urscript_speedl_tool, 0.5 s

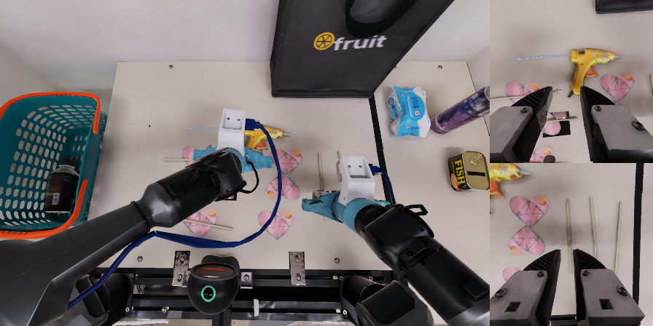R 194 532 71, 1 94 35, 100 0 -2, 22. L -22 527 176, 7 90 44, 99 -2 -12, 49. Camera 585, -1 96 28, 100 1 0

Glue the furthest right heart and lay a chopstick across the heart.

speedl(in_tool([-0.004, 0.005, 0.000, 0.00, 0.01, -0.02]), a=5) # right
rq_move(198) # right
speedl(in_tool([0.021, 0.023, 0.013, -0.03, 0.03, 0.11]), a=5) # left
rq_move(123) # left
